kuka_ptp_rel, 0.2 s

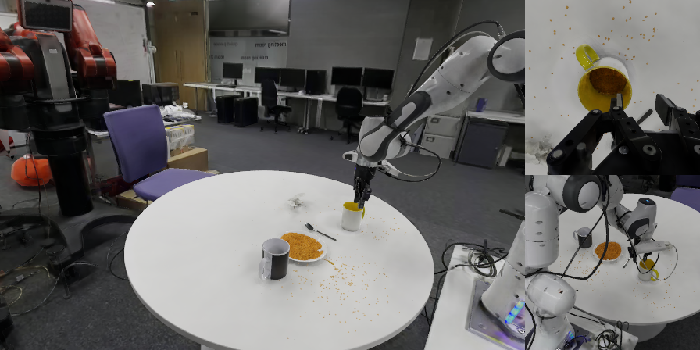R joints -9 13 -9 -133 5 147 -61, 499 -155 137, 1 1 -100, -63 77 0, 46. Camera 176 876 659, 57 -73 -38, -78 -63 3

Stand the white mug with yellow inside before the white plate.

PTP_REL {A1 -0.38, A2 0.05, A3 0.28, A4 0.09, A5 -0.18, A6 -0.05, A7 0.04}
GRIP(46.2)
